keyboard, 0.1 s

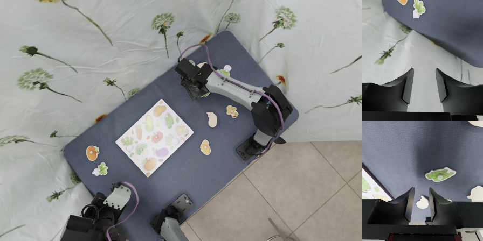R 76 908 223, -7 99 14, 86 -1 52, 34. L -283 728 -231, -35 91 22, 78 41 -47, 49. Camera 964, 0 99 11, 100 0 0

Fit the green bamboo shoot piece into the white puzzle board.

R> d5 f2 w5 e1
